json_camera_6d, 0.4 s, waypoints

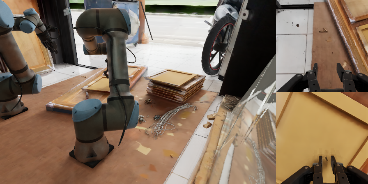R -192 -80 1419, 0 92 40, 97 -10 22, 23. L -641 -306 1411, 22 68 70, 85 21 -48, 49. Camera 575, 0 -91 -41
{"right": {"position": [-0.192, -0.080, 1.419], "rotation": [-0.243, -0.387, 0.889, 0.970, -0.101, 0.221], "gripper": 0.023}, "left": {"position": [-0.641, -0.306, 1.411], "rotation": [0.470, -0.703, 0.534, 0.854, 0.210, -0.476], "gripper": 0.049}}

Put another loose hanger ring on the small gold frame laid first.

{"right": {"position": [-0.191, -0.108, 1.406], "rotation": [-0.243, -0.387, 0.889, 0.970, -0.101, 0.222], "gripper": 0.024}, "left": {"position": [-0.641, -0.306, 1.411], "rotation": [0.471, -0.703, 0.533, 0.854, 0.211, -0.476], "gripper": 0.050}}
